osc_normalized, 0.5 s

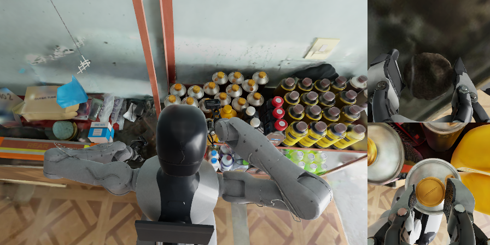R 300 -140 438, 54 23 -81, 25 -96 -10, 38. L 255 281 24, 25 -24 -94, -70 -71 0, 67. Camera -182 -29 1331, 47 2 -88, 5 -100 1

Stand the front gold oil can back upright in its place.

[0.008, -0.002, -0.006, 0.000, -0.005, -0.002, 1.00, -0.001, 0.002, -0.034, 0.000, 0.000, 0.000, 0.55]
